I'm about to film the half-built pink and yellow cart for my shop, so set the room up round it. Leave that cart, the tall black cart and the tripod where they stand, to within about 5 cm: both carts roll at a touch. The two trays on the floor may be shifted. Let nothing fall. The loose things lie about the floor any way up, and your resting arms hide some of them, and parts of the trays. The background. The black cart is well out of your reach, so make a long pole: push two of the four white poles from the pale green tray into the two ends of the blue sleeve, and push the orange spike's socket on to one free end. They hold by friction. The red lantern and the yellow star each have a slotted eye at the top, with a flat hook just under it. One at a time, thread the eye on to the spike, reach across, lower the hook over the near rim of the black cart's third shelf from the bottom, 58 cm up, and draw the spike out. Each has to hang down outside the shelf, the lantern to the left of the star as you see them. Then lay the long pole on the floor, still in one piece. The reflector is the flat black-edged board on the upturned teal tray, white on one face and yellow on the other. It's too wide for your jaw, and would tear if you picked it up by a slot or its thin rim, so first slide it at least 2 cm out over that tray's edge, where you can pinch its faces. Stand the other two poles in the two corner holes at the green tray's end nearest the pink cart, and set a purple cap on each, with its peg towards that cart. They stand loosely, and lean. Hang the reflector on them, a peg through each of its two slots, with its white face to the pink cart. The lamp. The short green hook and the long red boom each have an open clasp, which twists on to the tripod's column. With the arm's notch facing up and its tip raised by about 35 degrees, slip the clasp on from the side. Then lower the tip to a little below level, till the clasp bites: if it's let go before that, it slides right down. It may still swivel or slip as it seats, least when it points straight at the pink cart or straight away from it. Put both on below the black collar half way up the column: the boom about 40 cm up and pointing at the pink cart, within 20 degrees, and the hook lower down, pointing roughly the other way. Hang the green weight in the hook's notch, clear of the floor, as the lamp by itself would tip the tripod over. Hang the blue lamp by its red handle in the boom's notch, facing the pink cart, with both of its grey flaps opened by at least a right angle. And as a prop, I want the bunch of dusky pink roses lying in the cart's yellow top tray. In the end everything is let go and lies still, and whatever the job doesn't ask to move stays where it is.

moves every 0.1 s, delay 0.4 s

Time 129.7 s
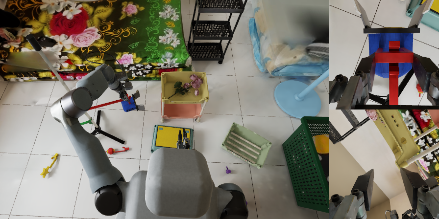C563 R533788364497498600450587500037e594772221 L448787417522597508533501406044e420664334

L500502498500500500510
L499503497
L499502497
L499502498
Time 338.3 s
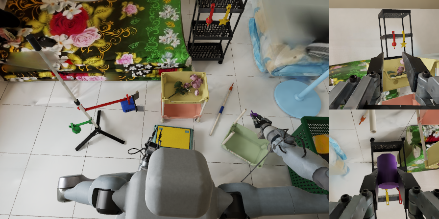C563 R643773387489554584401499488024e646669261 L498769360532470590595509469026e395757275

R505508510e505531493
R502509509501499500490
R502512508
R501512506
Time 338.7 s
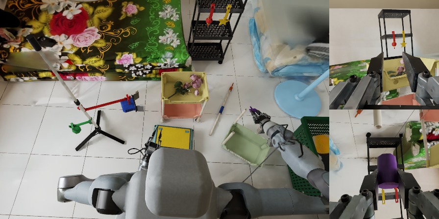C563 R645778396485550585402500483024e650685261 L498769360532470590595509469026e395757275

R499511504500499500490
R500510502
R501510502
R500508504
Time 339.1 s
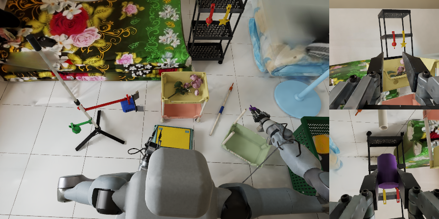C563 R646781399484549586402500482024e651689263 L498769360532470590595509469026e395757275

R499508504500499500490
R499505502
R500504500
hold
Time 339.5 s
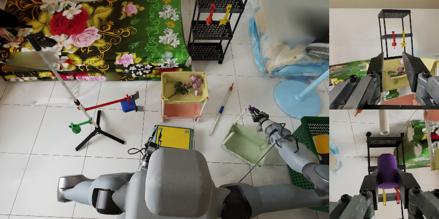C563 R646784401484549586402499482024e650687269 L498769360532470590595509469026e395757275

hold
hold
hold
hold
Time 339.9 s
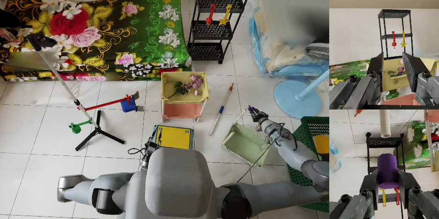C563 R646785401483549586402499481024e650687271 L498769360532470590595509469026e395757275

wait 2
R499502500
R499505501
R499506501
R500507501
R500507501500500499490
R500507501
R500507501
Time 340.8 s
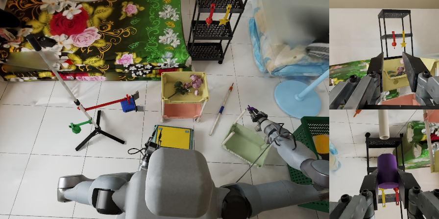C563 R645787402483549586402499481024e650687273 L498769360532470590595509469026e395757275

R501507501
R501506501
R501507501
R500507502
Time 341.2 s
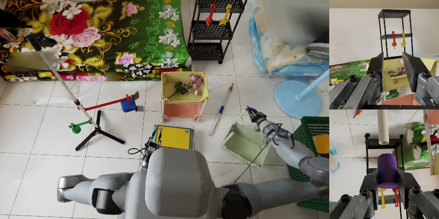C563 R645789402483549586402500481024e649687276 L498769360532470590595509469026e395757275

R500506501
R500506501
R500507501
R500507501e501507500
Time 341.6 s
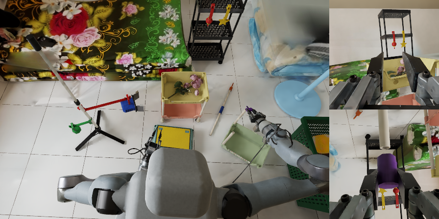C563 R645792403483549586402500481024e648688279 L498769360532470590595509469026e395757275

R500505503e501507500
R501503504
R501504505
R500504506
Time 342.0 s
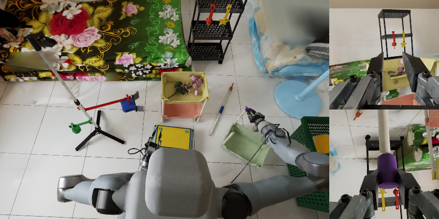C563 R644794404483549586402500480024e648689281 L498769360532470590595509469026e395757275

R500504506
R500504505
R499503503497500498490
R500503502493500498490
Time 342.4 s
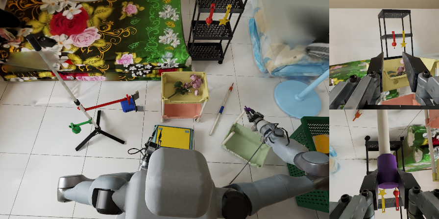C563 R644795406483549586402500481024e648690283 L498769360532470590595509469026e395757275

R499500503492500498490e500494498
R499498503493500498490e500494499
R500499502493501498490
R501499501492501498490
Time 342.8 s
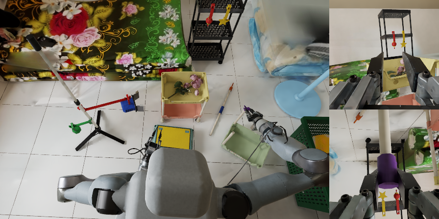C563 R644797407484553583402501481024e647690285 L498769360532470590595509469026e395757275

R499499502492500499490
R500499502492500499490
R501500502492500498490
R501500503493500498490
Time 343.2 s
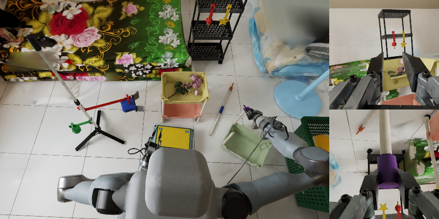C563 R644798407486563576402501481024e646687286 L498769360532470590595509469026e395757275

R501500502492500498490
R502501501492500498490
R502501502496500498490
R502504501
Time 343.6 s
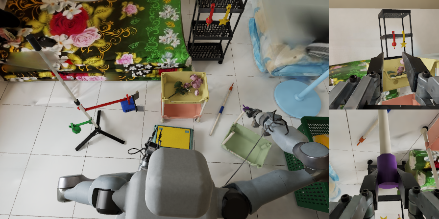C563 R643799408487572569402500481024e644684289 L498769360532470590595509469026e395757275

R502506499499500500490
R502507499
R501507499498500500490
R500506499
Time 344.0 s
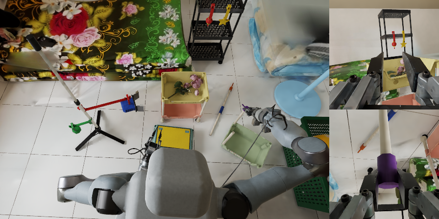C563 R644800408489577563402501481024e643682293 L498769360532470590595509469026e395757275

R500503500
hold
hold
hold
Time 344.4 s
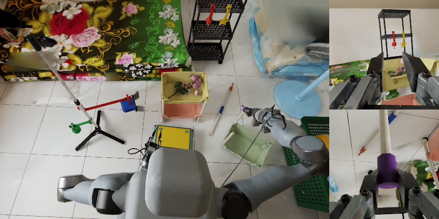C563 R644803408488578562402500481024e642683294 L498769360532470590595509469026e395757275

R500500500500500500529
R500500500500500500529
R500500500500500500526
R500500500500500500509
R500500500
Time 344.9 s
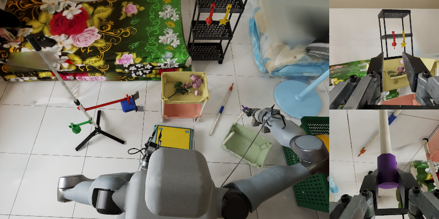C563 R644803408489578562402501481026e642683295 L498769360532470590595509469026e395757275

hold
hold
hold
R502486489
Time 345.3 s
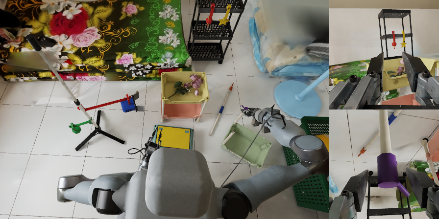C563 R644803408488578562402501481052e642683293 L498769360532470590595509469026e395757275

R504472479
R505461478
R502459481
R500473491
R499488498
hold
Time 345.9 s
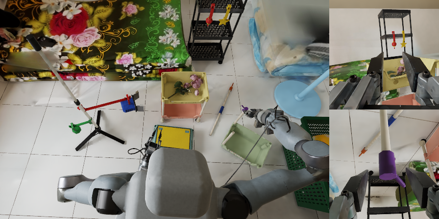C563 R646793400489579561402501481052e645680284 L498769360532470590595509469026e395757275

hold
hold
hold
hold
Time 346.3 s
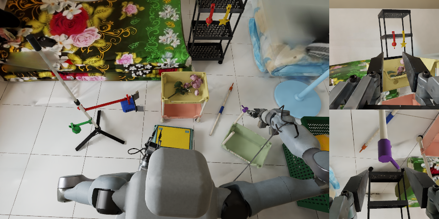C563 R645788399488578562402500481052e647678277 L498769360532470590595509469026e395757275

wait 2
R506510493499500499500e501503498
R519536472498501496500e504512492
R533572439495501494500e508523483
R539604399490500493500e510533474
R524571427492500496500e506522482
R519574409491499496500e505523477
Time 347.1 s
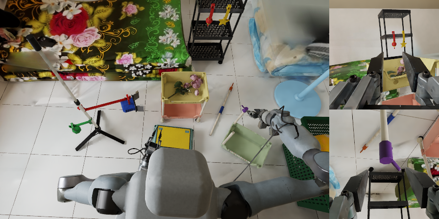C563 R649791397491578562402504481052e648681275 L498769360532470590595509469026e395757275

R515585377491495494500e505528465
R511574388489499498500e503522471
R498564378489498500500e501518469
R485556365492493500500e499518460
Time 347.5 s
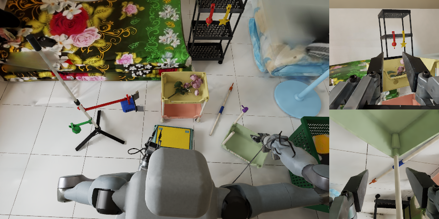C563 R659821368496583556403511478052e651690266 L498769360532470590595509469026e395757275

R487550377489498501500e498514467
R477535386490497503500e496510469
R469521395495494504500e495507467
R463523372490497505500e493507464
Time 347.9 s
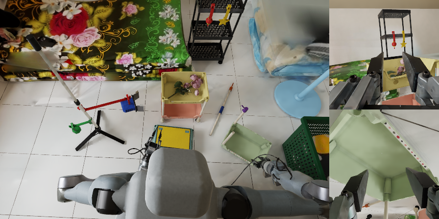C563 R659854307496591541405509470052e651699252 L498769360532470590595509469026e395757275

R475511417493499503500e495502478
R490502472e498500493
R498500495
hold
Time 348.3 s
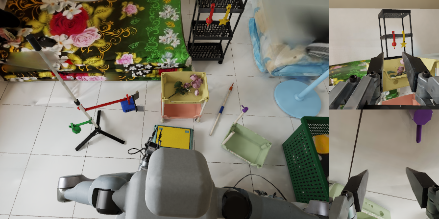C563 R649863269490594532407502464052e650702242 L498769360532470590595509469026e395757275

hold
hold
R499513505
R498523508499501500500
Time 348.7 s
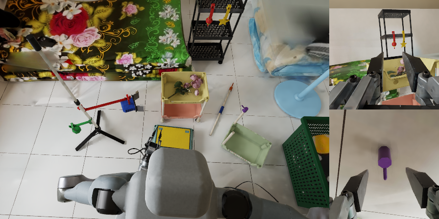C563 R646864262488595530407500464052e648705234 L498769360532470590595509469026e395757275

R499524512500503500500
R501519513
R501512509500502499500
R500511505
R499511504
R499510503
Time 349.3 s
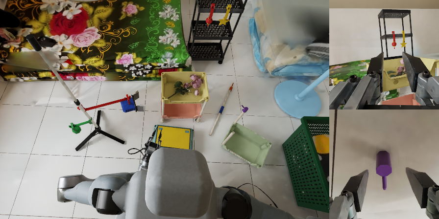C563 R645872265489595530406500465052e645711228 L498769360532470590595509469026e395757275

R501508503
R500507503
R500508502
R499508502
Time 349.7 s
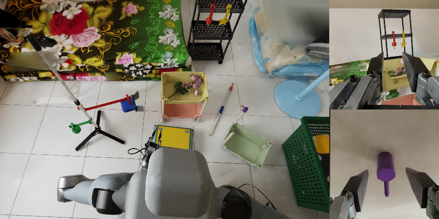C563 R645876267490595530406500466052e643717225 L498769360532470590595509469026e395757275

R500506502
R500503501500500501460
R500502500500500500460
R501501499500500500460
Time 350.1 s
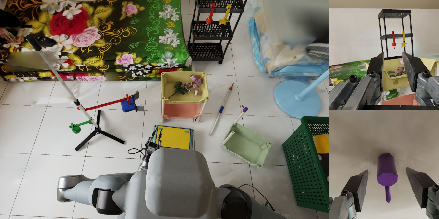C563 R645879268490595530406501466052e642720224 L498769360532470590595509469026e395757275

R500500499500500500477
R499500499500500500477
R499501499500500500477
R500501500
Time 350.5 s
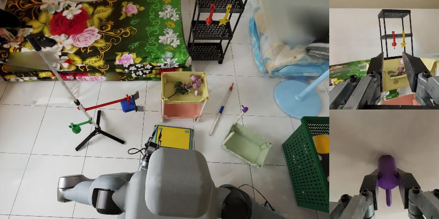C563 R645880268490595530406500466024e642720224 L498769360532470590595509469026e395757275

R500500499
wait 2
R500481500
R500461500
R497454508500498501490
R491457514500497503490
R489464525501496504490
R488471529501494504490
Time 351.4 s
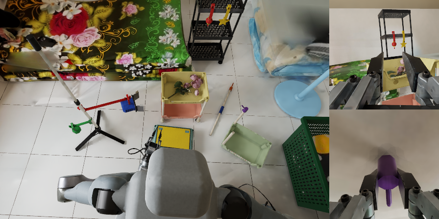C563 R646872269491595531405501468024e645714232 L498769360532470590595509469026e395757275

R488475527500493504490
R493473526500495503490e494477537
R493472536502495503490e494474520
R493471541504496503490
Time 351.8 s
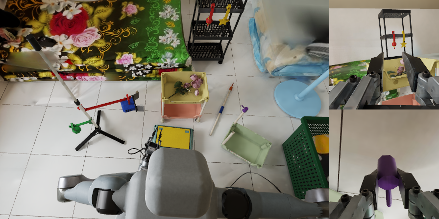C563 R643855283485593534407498463024e651696262 L498769360532470590595509469026e395757275

R494470542504495503490
R493470540503495504490e494474507
R493470540503495504490e496474497
R494470542504495503490
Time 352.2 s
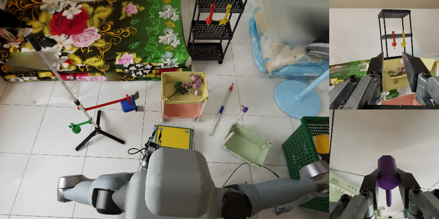C563 R641846294479591535409496458024e649688277 L498769360532470590595509469026e395757275

R494469542504495503490
R493469541504495503490e496479493
R493469539504494503490e498480485
R493468541505494503490
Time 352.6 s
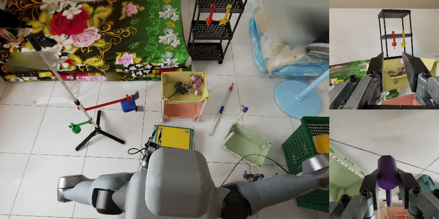C563 R637834310472589537413493451024e646679280 L498769360532470590595509469026e395757275

R494467540505494502490
R494466541504494502490e496484492
R493466539504493502490e498487487
R493464541505493503490
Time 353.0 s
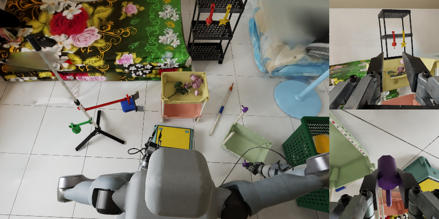C563 R634822324465585538418491444024e644671279 L498769360532470590595509469026e395757275

R493464538505493502490
R494463538505493501490
R493462535505492501490e498491493
R492461534505491501490e499494491
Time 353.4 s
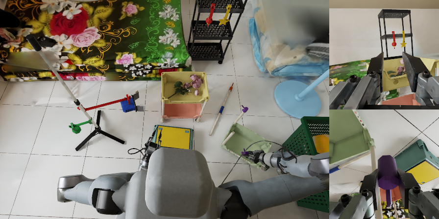C563 R630807340457582539424491435024e642665277 L498769360532470590595509469026e395757275

R490459534506490501490
R489459531507488501490
R491476522505491500490
R495494513503495500490
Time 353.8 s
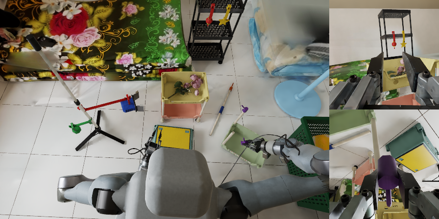C563 R627795351452579538431493428024e641661277 L498769360532470590595509469026e395757275

R494504504501497500490e506511496
R495505503501497500490e507512494
R494502505502497500490
R494502506502497500490
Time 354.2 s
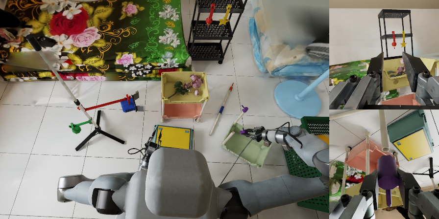C563 R623785360447576537441498419024e641661276 L498769360532470590595509469026e395757275

R496504504
R498503502
Re503504496
Re503504496
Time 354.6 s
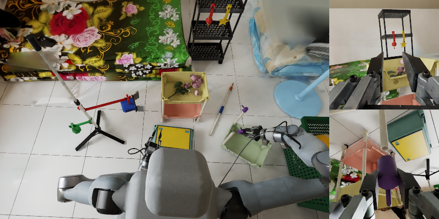C563 R621786361446576536444500417024e642663275 L498769360532470590595509469026e395757275

hold
R500498501
hold
hold
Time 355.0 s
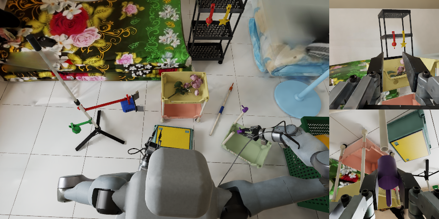C563 R620787361445576536444499417024e643664275 L498769360532470590595509469026e395757275

hold
hold
R499503501
R499506501
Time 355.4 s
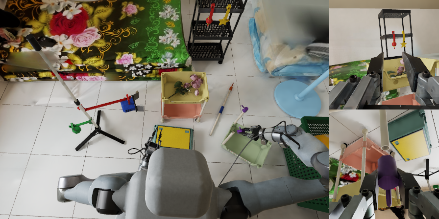C563 R620787362445575536444500417024e643665275 L498769360532470590595509469026e395757275

R499507500
R499507500
R498507501500499500490e504510498
R498507501e505510497
R499507502
R499507502
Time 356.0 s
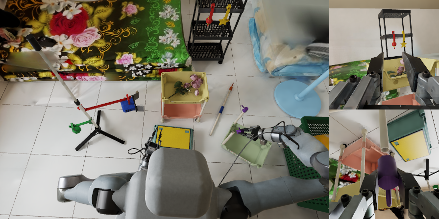C563 R619789362445575536445500417024e644667275 L498769360532470590595509469026e395757275

R499507500
R498507500
R498508501
R498507501
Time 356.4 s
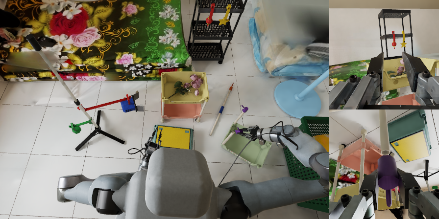C563 R619791362445575536445500416024e645669275 L498769360532470590595509469026e395757275

R499507501501500500490e504509498
R499508501e504510497
R499507501
R498505502
